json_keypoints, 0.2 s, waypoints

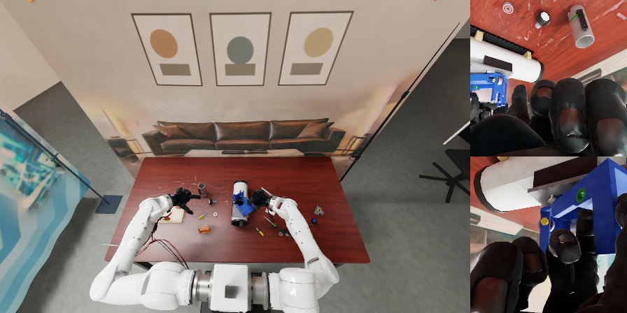R 440 -90 170, -30 42 -86, -81 -59 0, 15, tips -49 -141 167, -22 -161 157, -30 -151 102, -14 -149 95, -3 -130 70. L 412 256 245, -14 -40 -91, 94 -34 0, 74, tips -60 111 204, -35 197 198, -1 133 118, 2 131 100, 14 126 83. Camera -71 -30 1282, 63 4 -77, 4 -100 -2
{"right": {"points": [476.4, -140.3, 273.2, 454.4, -79.8, 170.3, 425.8, -100.6, 170.3], "thumb": [-48.5, -140.6, 167.0], "index": [-21.8, -161.0, 156.8], "middle": [-30.2, -150.7, 101.8], "ring": [-13.8, -149.1, 95.1], "little": [-2.6, -130.1, 69.6]}, "left": {"points": [429.4, 303.9, 354.0, 456.7, 239.7, 245.6, 368.0, 272.0, 245.2], "thumb": [-60.4, 110.5, 203.9], "index": [-35.4, 197.1, 198.4], "middle": [-0.9, 133.1, 117.8], "ring": [2.2, 131.3, 99.6], "little": [14.3, 125.8, 83.3]}}

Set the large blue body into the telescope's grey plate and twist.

{"right": {"points": [476.1, -139.6, 275.1, 450.2, -82.2, 172.1, 428.7, -97.7, 172.2], "thumb": [-48.4, -140.5, 167.0], "index": [-21.7, -160.8, 156.6]}, "left": {"points": [429.3, 303.9, 354.2, 457.0, 239.5, 245.8, 367.7, 272.0, 245.3], "thumb": [-60.4, 110.4, 203.9], "index": [-35.4, 197.0, 198.4]}}
